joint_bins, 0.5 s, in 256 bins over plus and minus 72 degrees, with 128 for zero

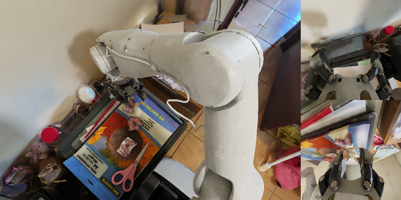R joints -119 67 96 -94 77 22 67, 355 -304 250, -29 8 -95, -29 -96 1, 51. L joints 82 -49 -110 -126 36 -2 -74, 453 342 314, 78 -21 -59, -27 -96 -1, 120. Camera 170 -177 946, 19 -23 -95, -77 -64 0

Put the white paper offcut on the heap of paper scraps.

125 112 110 152 110 102 142 99 128 128 128 128 128 128 128 255
